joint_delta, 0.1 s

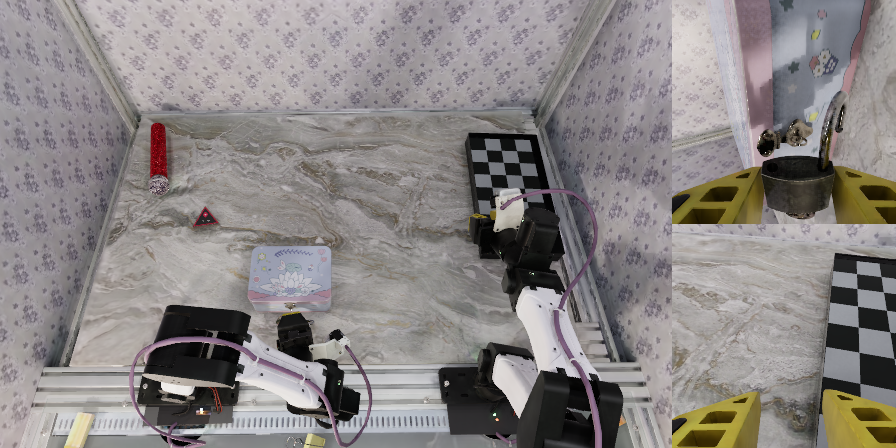R joints -11 54 25 0 -18 -9, 315 -313 142, 87 14 -48, 16 -99 0, 30. L joints -100 106 51 -68 -57 -37, 112 94 63, 88 17 -44, -44 -7 -90, 31. Camera -175 0 952, 51 1 -86, 0 -100 -1

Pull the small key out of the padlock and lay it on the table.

R500500500500500500501 L492503509481522488469
